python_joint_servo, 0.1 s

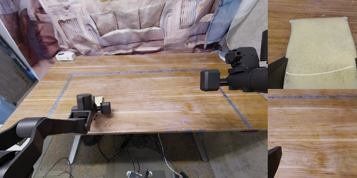R joints -1 71 75 -44 0 0, 359 -254 275, 76 -1 -64, -1 -100 0, 86. L joints -2 107 43 27 -7 -5, 448 258 18, 79 10 -60, 12 -99 -1, 59. Camera 67 43 546, 69 -1 -72, -4 -100 -2
right.servo_j([-0.011, 1.240, 1.306, -0.766, -0.001, -0.005])
right.gripper.move(0.086)
left.servo_j([-0.026, 1.865, 0.749, 0.467, -0.122, -0.082])
left.gripper.move(0.059)

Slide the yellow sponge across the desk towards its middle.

left.servo_j([-0.198, 1.963, 0.912, 0.385, -0.233, -0.177])
left.gripper.move(0.052)
